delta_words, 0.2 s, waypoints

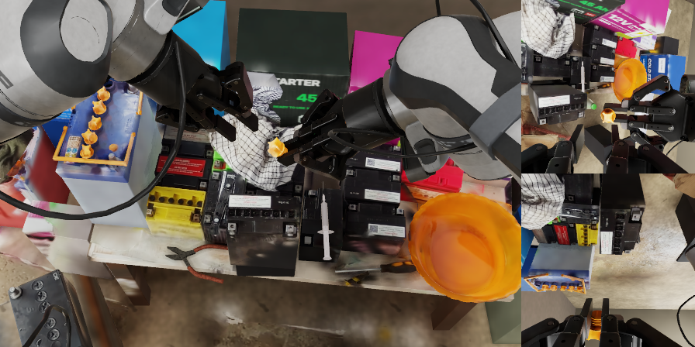R 34 683 421, -74 67 1, -1 0 -100, 14. L -31 622 426, 59 81 -2, 81 -59 1, 33. Camera 1049, -1 87 49, 100 1 0

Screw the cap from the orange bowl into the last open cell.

R right 0 tipaway 0 close 14 L right 7 down 8 near 6 tipaway 1 ccw 1 tipright 3 open 1
